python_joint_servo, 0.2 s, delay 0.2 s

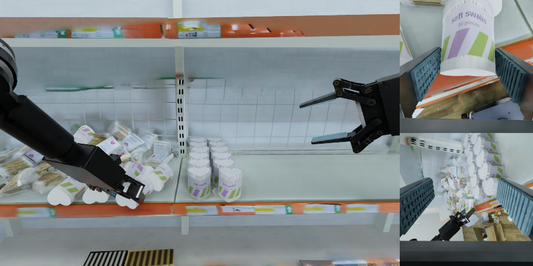R joints 47 6 -105 133 69 67, 474 -230 219, 57 72 -39, -17 -37 -92, 70. L joints -44 44 -102 76 -86 139, 494 172 28, 56 -19 -81, -33 -95 0, 58. Torso joints 54. Base. Camera 93 0 318, 95 -1 -30, -1 -100 0
right.servo_j([0.814, 0.100, -1.834, 2.319, 1.206, 1.166])
right.gripper.move(0.070)
left.servo_j([-0.766, 0.766, -1.785, 1.327, -1.498, 2.425])
left.gripper.move(0.058)
torso.move(0.054)
base.move(0.000, 0.000, 0.000)

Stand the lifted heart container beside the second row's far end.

right.gripper.move(0.072)
left.servo_j([-0.821, 0.771, -1.756, 1.280, -1.535, 2.439])
left.gripper.move(0.052)
